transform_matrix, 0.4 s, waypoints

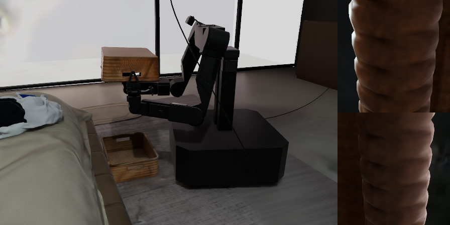R 567 -183 611, -2 6 100, 14 -99 7, 8. L 513 192 622, 0 -7 100, 14 -99 -7, 9. Base. Camera 438 1628 941, -7 -94 -34, -100 7 0
right matrix: -0.990 0.140 -0.016 0.567 -0.141 -0.988 0.064 -0.183 -0.007 0.065 0.998 0.611; gripper: 0.008
left matrix: -0.990 0.140 0.000 0.513 -0.139 -0.988 -0.071 0.192 -0.010 -0.071 0.997 0.622; gripper: 0.009
base: 0.000 0.000 0.000

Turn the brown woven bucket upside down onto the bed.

right matrix: -0.990 0.138 -0.030 0.567 -0.140 -0.988 0.066 -0.184 -0.021 0.070 0.997 0.615; gripper: 0.000
left matrix: -0.990 0.140 0.000 0.513 -0.139 -0.988 -0.072 0.192 -0.010 -0.071 0.997 0.622; gripper: 0.000
base: 0.002 0.019 -0.025
